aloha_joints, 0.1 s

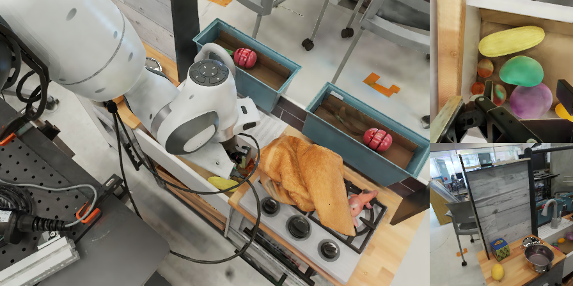R joints -13 64 -5 -95 -5 165 -22, 597 -206 -9, 3 -12 -99, -20 97 -13, 74. Camera 323 -401 766, 34 29 -90, 65 -76 0
[-0.229, 1.115, -0.085, -1.665, -0.091, 2.881, -0.378, 0.84]

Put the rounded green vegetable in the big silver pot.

[-0.221, 1.221, -0.094, -1.551, -0.086, 2.883, -0.363, 0.83]
